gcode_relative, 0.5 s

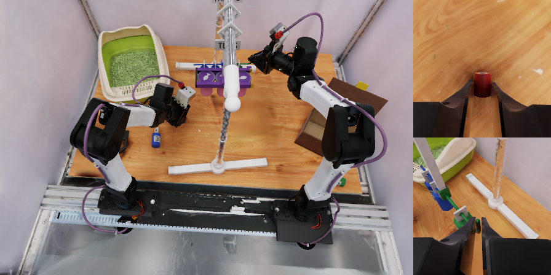R 486 -105 248, 59 80 -11, 80 -60 1, 5. L 348 150 29, 54 -45 -71, -65 -76 -1, 22. Camera -193 27 921, 46 2 -89, 6 -100 1

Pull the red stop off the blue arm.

T1 G91 G1 X0.0 Y0.0 Z0.0 A0.0 B0.0 C0.0 S0.0
T2 G91 G1 X0.3 Y0.0 Z-0.4 A0.0 B0.0 C0.0 S5.3
